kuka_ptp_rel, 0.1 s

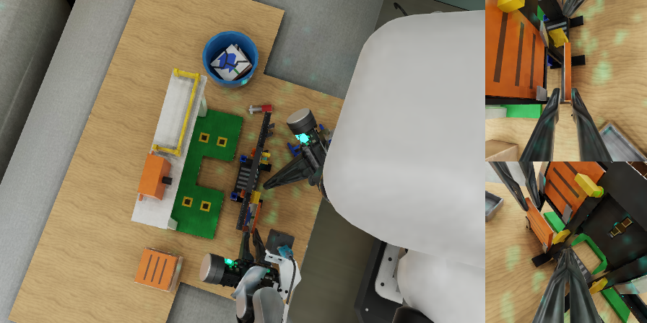R joints -20 -33 72 -4 -3 -23 3, 200 -5 85, 67 70 -25, 71 -51 48, 0. L joints -29 52 -64 -13 -9 -17 10, 203 80 77, 31 -70 -64, -93 -9 -35, 13. Camera 202 130 955, 6 -17 -98, -94 -34 0

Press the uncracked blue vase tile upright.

L: PTP_REL {A1 0.73, A2 0.86, A3 -0.01, A4 -0.84, A5 0.25, A6 0.42, A7 -0.20}
L: GRIP(12.0)
